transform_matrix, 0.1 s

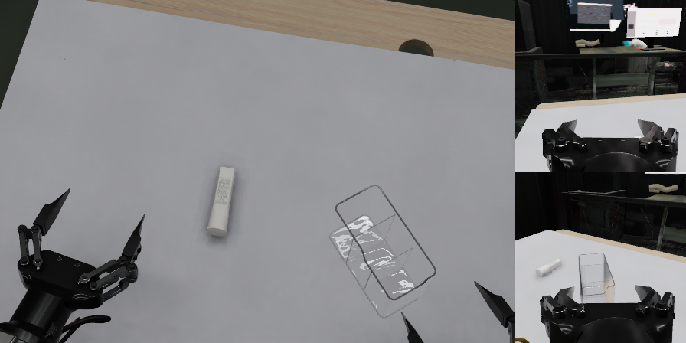R 389 -178 124, 77 52 -37, 56 -83 1, 88. L 414 202 158, 95 -14 -27, -15 -99 0, 88. Camera 111 -27 1032, 39 8 -92, 19 -98 0
right matrix: 0.306 0.558 0.771 0.389 0.214 -0.830 0.515 -0.178 0.928 0.008 -0.373 0.124; gripper: 0.088
left matrix: 0.267 -0.148 0.952 0.414 -0.039 -0.989 -0.143 0.202 0.963 0.001 -0.270 0.158; gripper: 0.088

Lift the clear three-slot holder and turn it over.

right matrix: 0.312 0.600 0.737 0.385 0.238 -0.800 0.551 -0.179 0.920 0.003 -0.392 0.115
